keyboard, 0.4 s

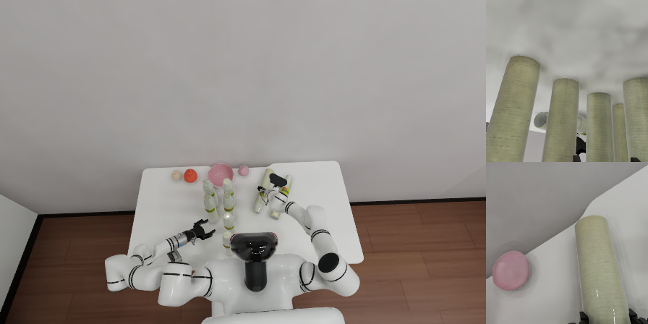R 96 1370 655, -15 82 55, 88 36 -30, 46. L -188 1271 413, 74 42 52, -60 6 80, 59. Camera 1406, -1 85 52, 100 2 0

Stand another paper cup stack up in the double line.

R> r29 s1 x6
